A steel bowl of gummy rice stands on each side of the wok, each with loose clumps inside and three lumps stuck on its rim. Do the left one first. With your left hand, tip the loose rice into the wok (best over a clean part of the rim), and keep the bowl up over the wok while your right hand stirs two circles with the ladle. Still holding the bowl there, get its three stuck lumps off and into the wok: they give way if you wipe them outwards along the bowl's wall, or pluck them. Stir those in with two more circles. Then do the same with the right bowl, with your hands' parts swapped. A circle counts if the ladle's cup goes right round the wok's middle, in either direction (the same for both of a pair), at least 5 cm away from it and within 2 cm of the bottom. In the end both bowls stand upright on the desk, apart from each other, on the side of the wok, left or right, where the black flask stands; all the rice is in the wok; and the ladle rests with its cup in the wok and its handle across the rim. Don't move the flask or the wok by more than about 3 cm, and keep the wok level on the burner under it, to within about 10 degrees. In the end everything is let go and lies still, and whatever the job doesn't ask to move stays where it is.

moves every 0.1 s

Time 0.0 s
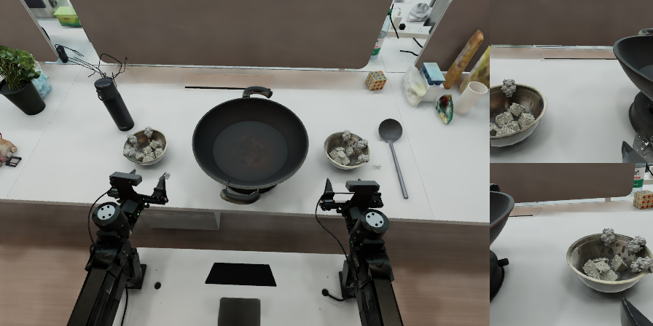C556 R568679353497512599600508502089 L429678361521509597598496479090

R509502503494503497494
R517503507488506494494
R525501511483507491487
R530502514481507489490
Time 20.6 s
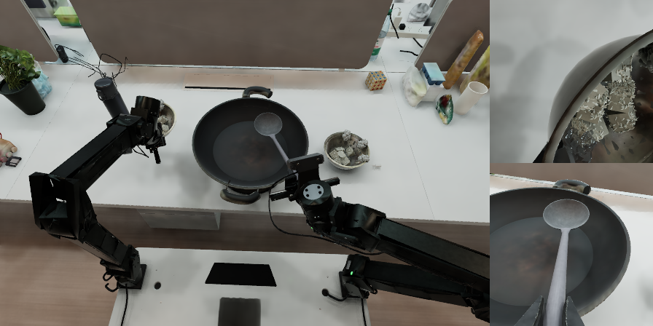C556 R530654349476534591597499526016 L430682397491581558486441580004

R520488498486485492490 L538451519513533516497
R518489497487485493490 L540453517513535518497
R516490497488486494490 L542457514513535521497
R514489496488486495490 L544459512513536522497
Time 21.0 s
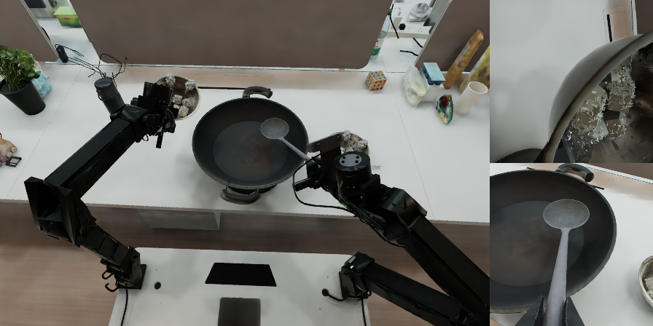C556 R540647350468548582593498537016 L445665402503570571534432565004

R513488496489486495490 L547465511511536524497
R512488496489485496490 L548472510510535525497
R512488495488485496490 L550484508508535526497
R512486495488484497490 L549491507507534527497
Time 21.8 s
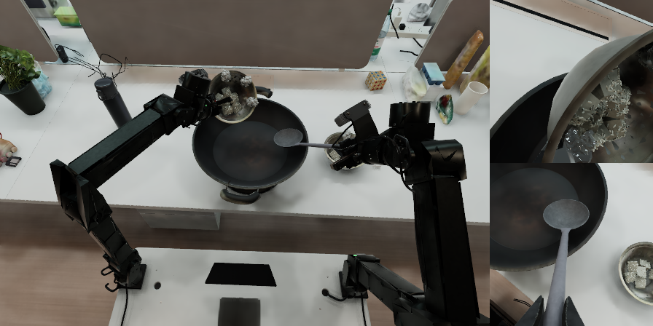C556 R553637351461568562584499555016 L475657405519562576595470501004

R491501493498495504490 L506488498525504514497
R492500495498496504490 L506481499528503512497
R492500495498496504490 L507481499526503510497
R492500495499496504490 L507483498524503508497
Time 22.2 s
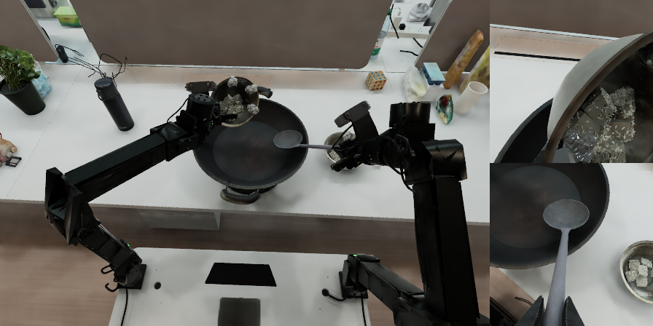C556 R553637351460568562584499555016 L475655403514541590599490490004

R492500495499496504490 L508484496521502507497
R492500496499496504490 L508484495519502506497
R492501496498496504490 L508485494519502505497
R492501496498496504490 L508486493518501505497
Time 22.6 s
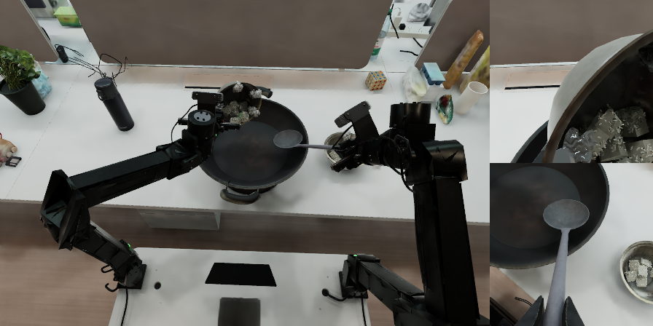C556 R553637351460568562584499555016 L477653401512522597599505487004

R492500496498496504490 L509486492518501505497
R491500496499495504490 L509486491518502505497
R492500495499496504490 L508488491518502505497
R492500495499496504490 L509491490518502506497
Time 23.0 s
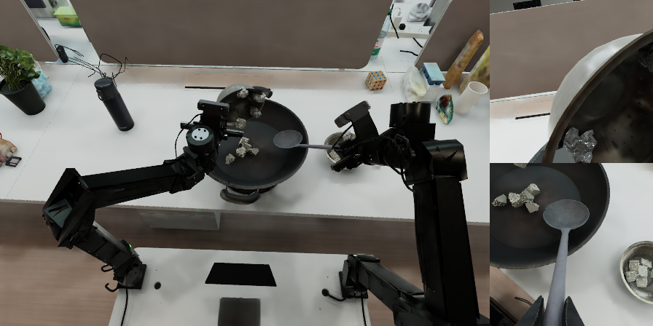C556 R553637351460568562583499555016 L479650397511502599598516489004

R492500496499496504490 L509491491516502506497
R492501496498496504490 L508491491515502505497
R492501496498496504490 L506492494510502502497
R492501496498496504490 L504494497506502500497
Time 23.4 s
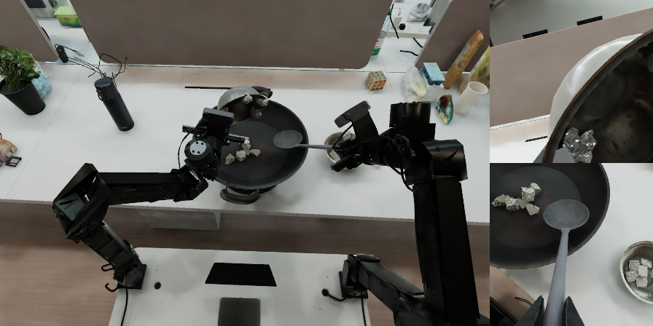C556 R553637351460568561583499555016 L480648395511489599597525492004

R492500496499496504490 L504496498503503499497
R492500496499496504490 L504499499502503498497
R492500496499496504490 L504500499501503498497
R492500496499496504490 L505499499501503498497
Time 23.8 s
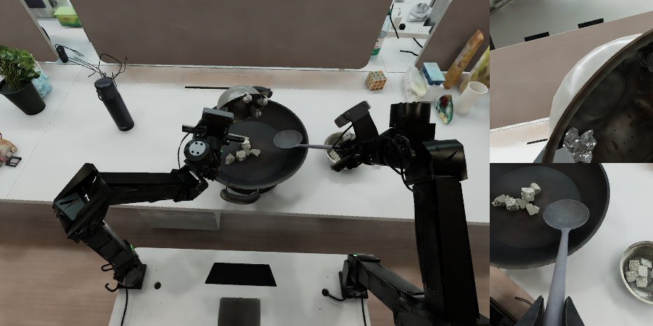C556 R553637351460568561583499556016 L480647395510488599597525493004

R492500496499496504490 L505499499501503498497
R494500497499497503490 L504499499501503498497
R496501498 L504499499501503498497
R498501498 L505499499501503498497
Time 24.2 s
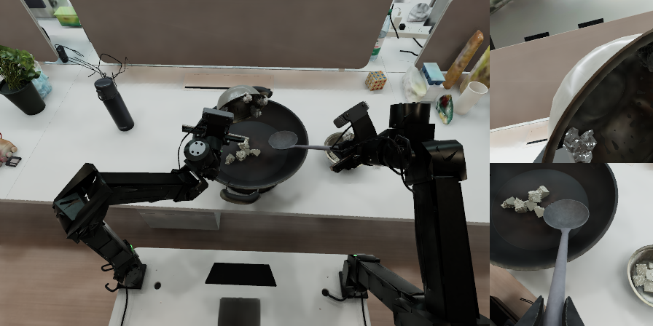C556 R551637350456567560582501558016 L480647395510488599597525493004

R499501499 L505499499501503498497
L504499499501503498497
L504499499501503499497
R498501499 L504499499501503499497
R498501499 L505499499501503498497
L504499499501503498497
L504499499501503498497
L505499499501503498497
R496507497499499500490 L501497504496503503497
R492513495 L497494509491503508497
R491517495499499499490 L494492512487503512497
R493516498 L494494513485503513497
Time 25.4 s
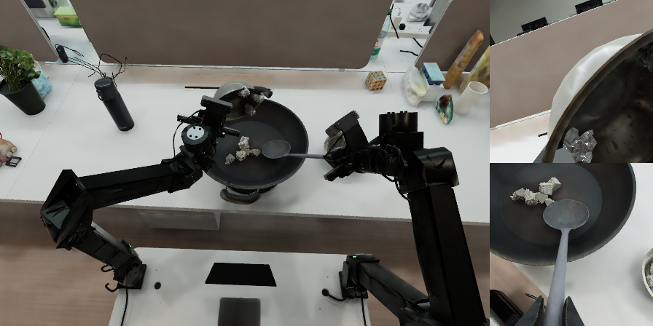C556 R547642347454568557579503561016 L476644399510501600593536490004

R493516498500501499490 L494498513483504515497
R493516498500501499490 L494499513482504515497
R494508496499499499490 L494498513482503515497
R495500494499498498490 L493498513483503515497
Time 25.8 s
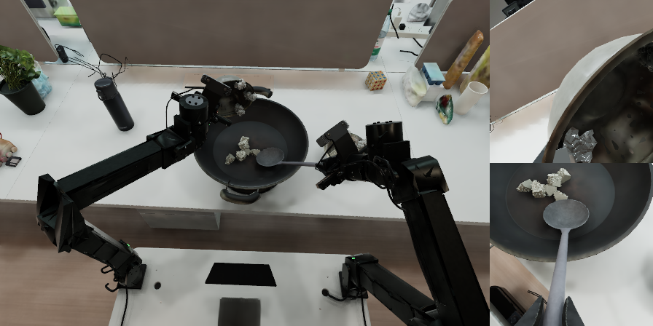C556 R544647345453569554577503563016 L472640405507524597584551481004

R491500490500494499490 L495502512484503514497
R486502487501492499490 L496504510486503512497
R481506490502491502490 L500505505491503506497
R479509496504491503490 L504505501496503501497
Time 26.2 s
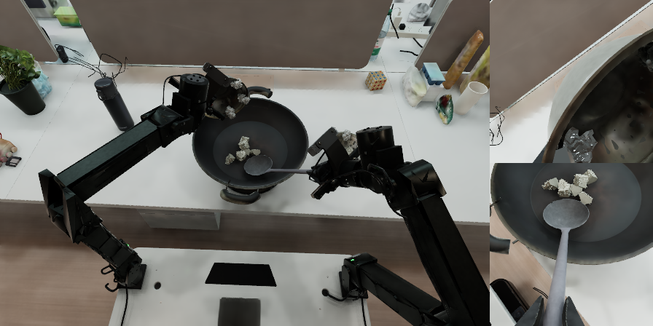C556 R538648341447568550570503571016 L469640408504538592576559473004

R477512505506493505490 L506503501
R476514509506494507490 L506501502
R476515516506497508490 L506500502
R477515521506499508490 L506500502
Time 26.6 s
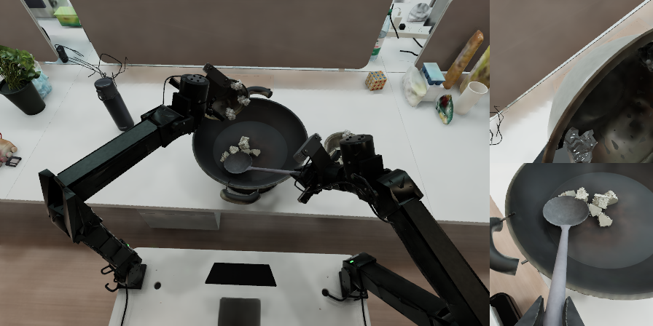C556 R528655345436559549562502578016 L469641407504539592576559472004

R481514526506502508490 L506500502
R485512530506504508490 L506500501
R490510532506506507490 L505500501
R495508533506507506490 L506500502
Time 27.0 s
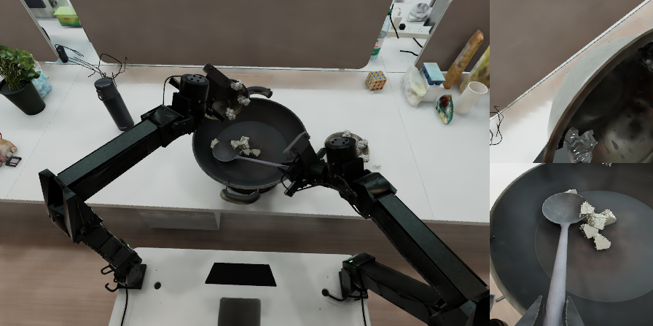C556 R522661354432550554564504577016 L469641408504539592576559472004

R503504533505509504490 L506500502
R508502532504511503490 L505500501
R515499528503511501490 L505500501
R521497525502511500490 L506500502
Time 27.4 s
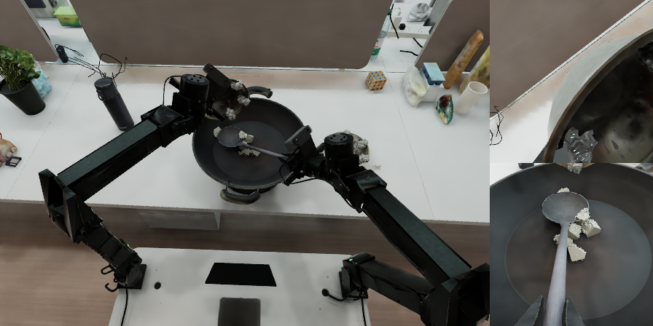C556 R525663364436546561571504571016 L469641408504539592576559472004

R526495518501512498490 L506500502
R528492512500511497490 L505500501
R530489503498510496490 L505500501
R530487496497509496490 L506500502
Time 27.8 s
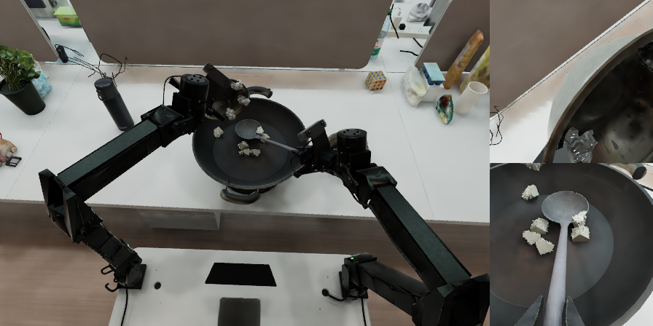C556 R535661367445549567579504561016 L469641408504539592576559472004

R529486489495508495490 L506500502
R527485484494506494490 L505500501
R523485478493504493490 L505500501
R519486474492502493490 L506500502
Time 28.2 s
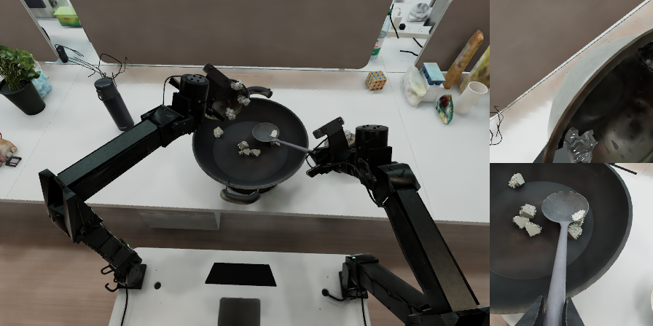C556 R544654360453558566583504556016 L469641408504539592576559472004

R513487471492500493490 L506500502
R509488470492498493490 L506500501
R503491471493496493490 L505500501
R498493473494494493490 L505500502
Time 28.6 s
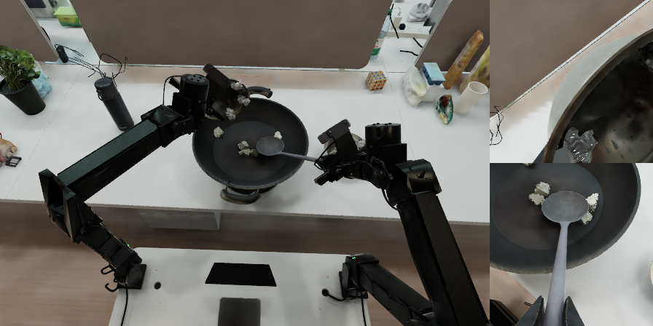C556 R545649349454567558580504560016 L469641408504539592576559472004

R493496476496492495490 L506500502
R490498480498491496490 L506500501
R485503486500490499490 L505500501
R482505491503490501490 L505500502
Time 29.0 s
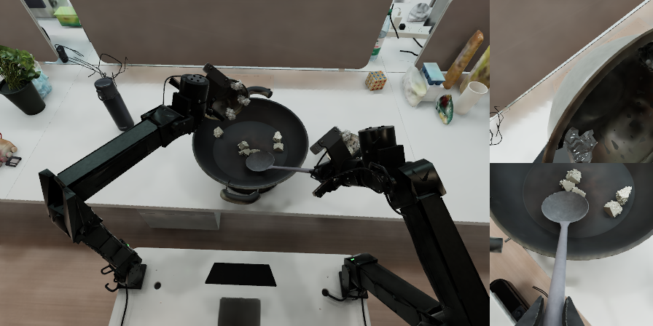C556 R540649342449569551573504568016 L469641408504539592576559472004

R478509498505491504490 L506500502
R475510504507492506490 L506500501
R475511512508495508490 L505500501
R475512517507497509490 L505500502
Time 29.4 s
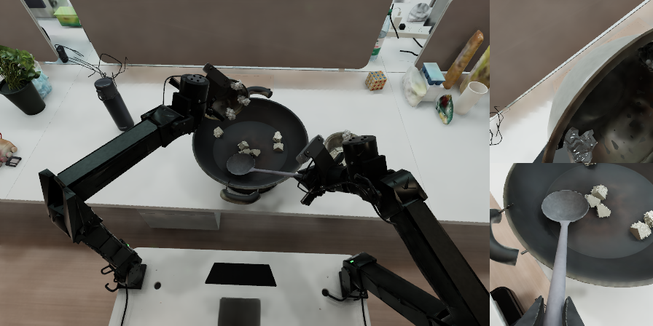C556 R530655343438561549563503577016 L469641408504539592576559472004

R478512524507500509490 L505500502
R480512527507502508490 L506500501
R486508526506503506490 L506500501
R492505523506504505490 L505500502
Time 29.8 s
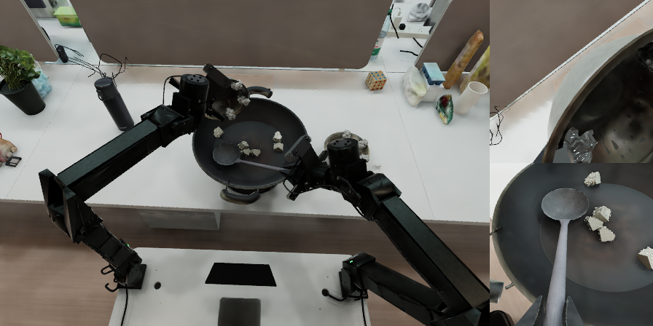C556 R523661351432552552562504578016 L469641408504539592576559472004

R498501515504504503490 L506500501
R500497508503503501490 L506500501
R502496505502503500490 L506500501
R502496504 L506500501
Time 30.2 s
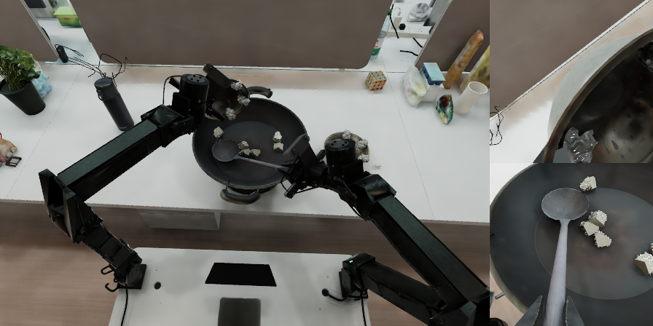C556 R522662353432551553563503577016 L469641408504539592576559472004

R502496504 L506500501
R501496504 L506500501
R501496504 L505500501
R502496504 L505500502
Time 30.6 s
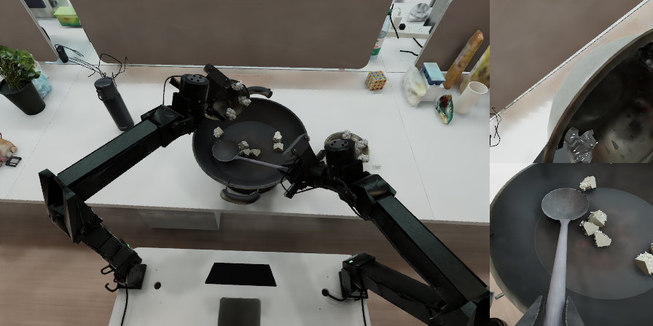C556 R522662353432551553563503577016 L470641407505539592575559471004

R502496504 L503500502
R502496504 L503499501
R502496504 L502499501
R502496504 L502499501
R502496504 L502499501
R501496504 L502499501
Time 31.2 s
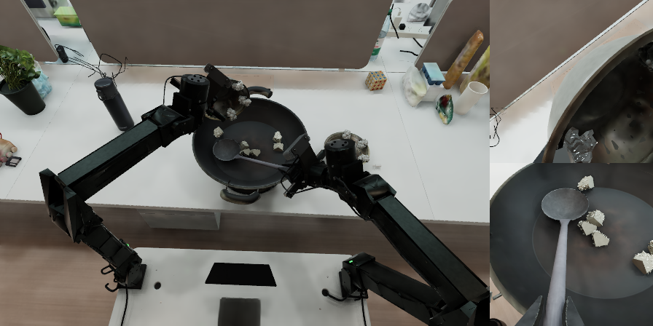C556 R523662353433551554564503576016 L470641408505540592575559470004

R501497503 L502499501
R500497502 L502499501
R500498501 L502499501
R500498501 L502499501
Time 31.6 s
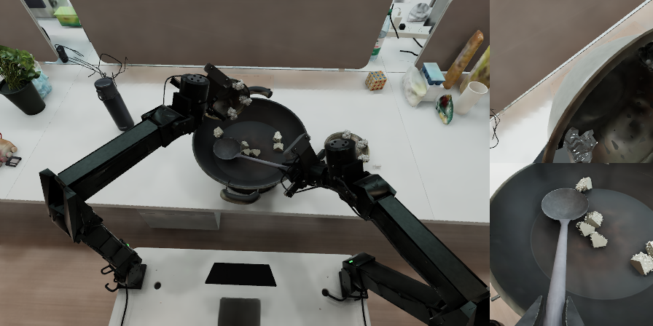C556 R523661353433551555565503576016 L471641408506539592576558470004

R500498501
R500498501
R500498501
R500498501
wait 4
R499499506498501497490
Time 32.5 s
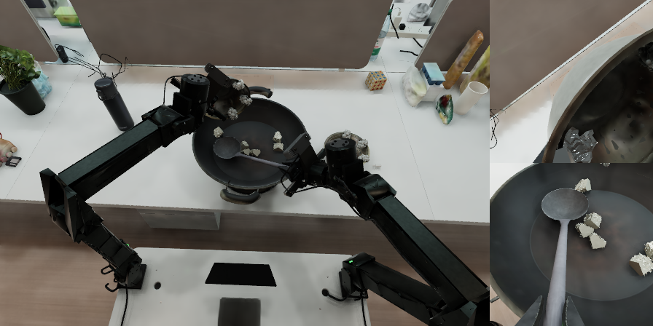C556 R523661354434551555565502576016 L471641408506539592576558470004

R498498512496502494490
R501503519498505496490
R504510523500506499490
R509509524501507501490
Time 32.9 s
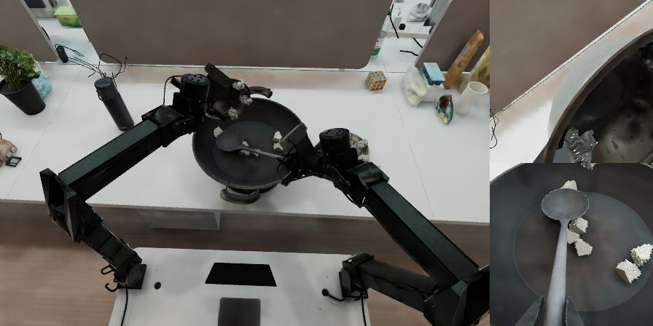C556 R523661362438553558569501572016 L471641408506539592576558470004

R514506522500508501490
R519503516499508500490
R522501511498508499490
R525498504496508497490
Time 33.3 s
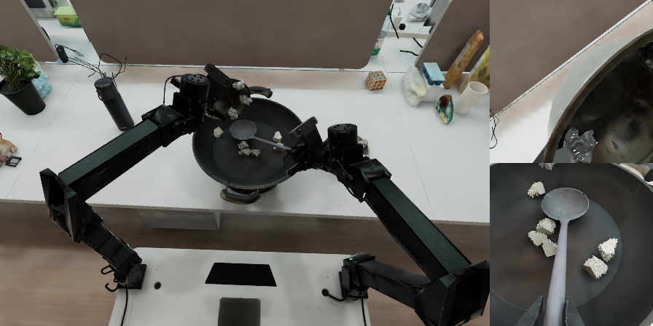C556 R531661368445553565577501564016 L471641408506539592576558470004

R527495498495508496490
R527493490494506495490
R526493485493505495490
R523493478491504494490
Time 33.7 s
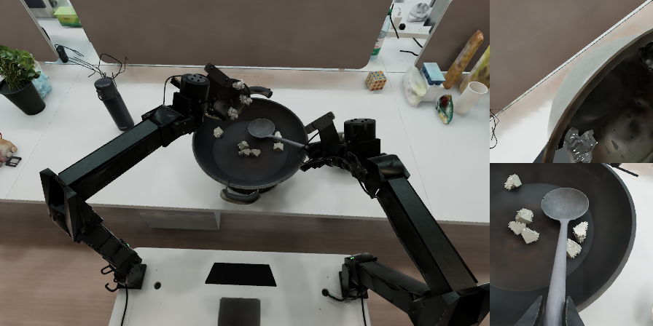C556 R541656365454559566583502556016 L471641408506539592576558470004

R521492474490502493490
R517492470490500493490
R513493468489499493490
R507494467489497493490
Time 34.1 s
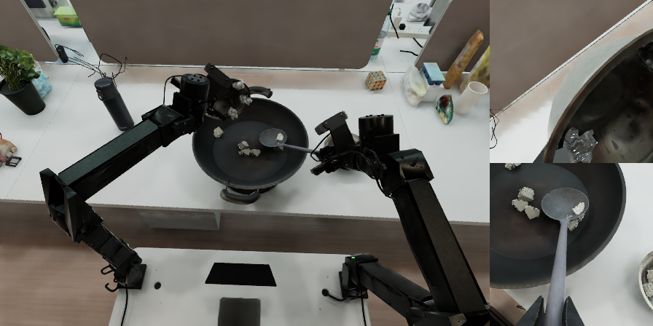C556 R546649355459568561584501555016 L471641408506539592576558470004

R502496468490495494490
R496499469491492495490
R492501471493490495490
R488504476495489497490
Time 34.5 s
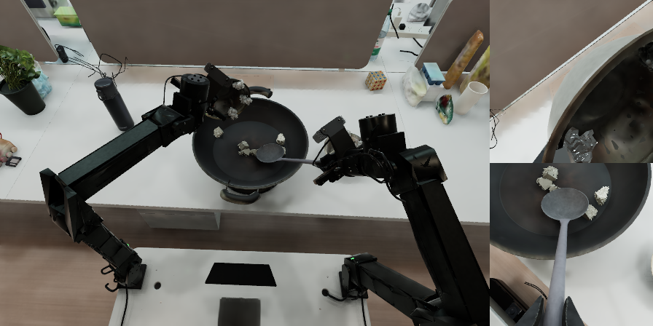C556 R543646346457574552578501563016 L471641408506539592576558470004

R485507480497489498490
R481510486500489501490
R479513491501489502490
R480513498502492503490
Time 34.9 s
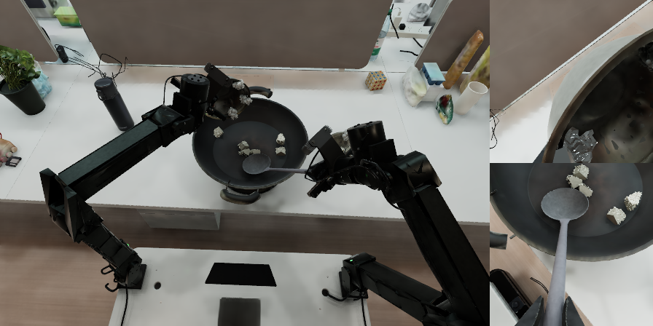C556 R536649342450573547569500573016 L471641408506539592576558470004

R482511501502494504490
R489498500495501510490
R495487498487506516490
R497480495478512525490
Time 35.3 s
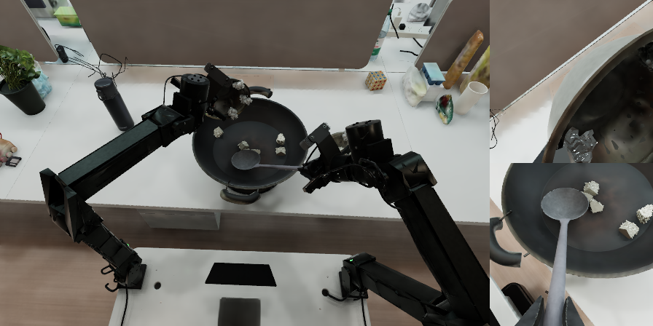C556 R533646343441567546571515569016 L471641408506539592576558470004

R497481492471515530490
R498491489465518536490
R500500488463519539490
R501506487462520541490
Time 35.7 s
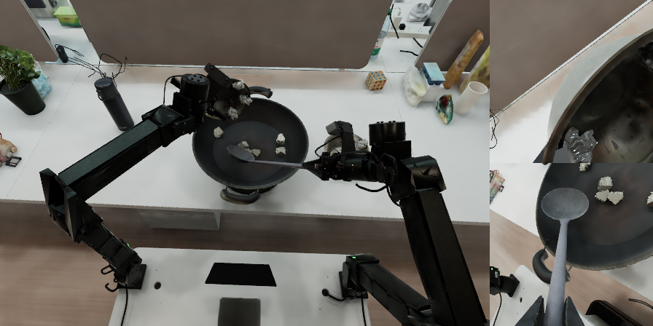C556 R535643342426552542566567533016 L471641408506539592576558470004

R501507489463520542490
R499505490465519541490
R498503492467517539490
R497501494470515536490
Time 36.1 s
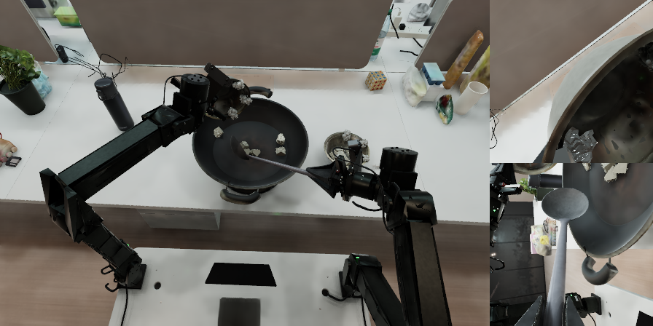C556 R537646339418530549527595487016 L471641408506539592576558470004

R497501496472514533490
R495501499473514531490
R495501501473514530490
R495500504472516530490
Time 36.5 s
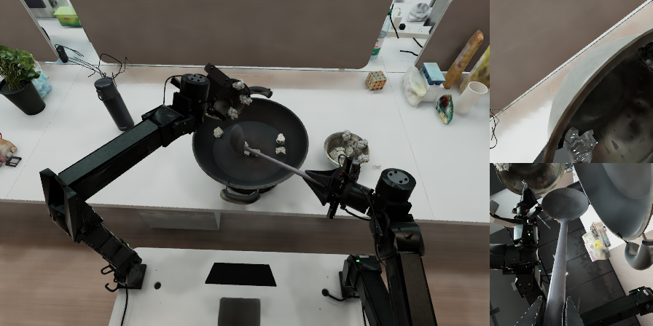C556 R535647338419513557484589457016 L471641408506539592576558470004

R495501507472517530490
R496501508474517528490
R497502509476517525490
R498502509478516523490
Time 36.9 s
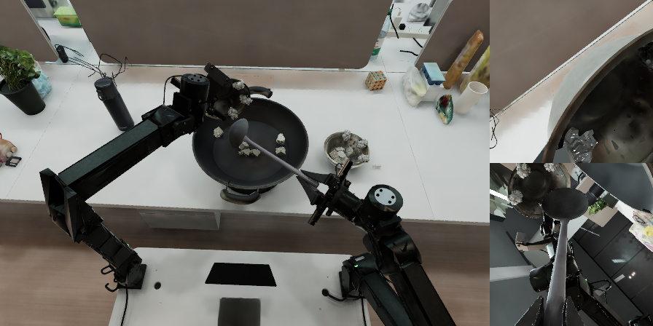C556 R532647339427506568449561440016 L471641408506539592576558470004

R499503509479516522490
R500502509483514518490
R501501508486512515490
R502502506492508508490
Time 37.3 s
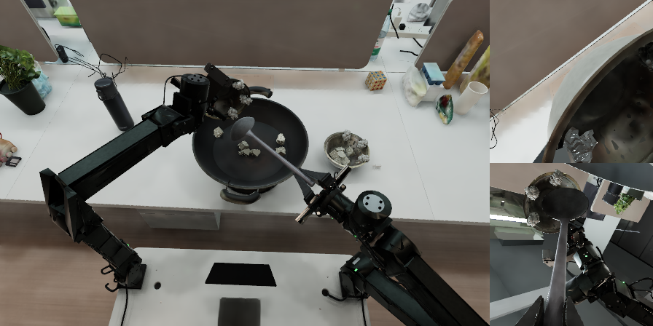C556 R531647340436505577429535439016 L471641408506539592576558470004

R502502504497505503490
R502502503
R501502502
R501502502
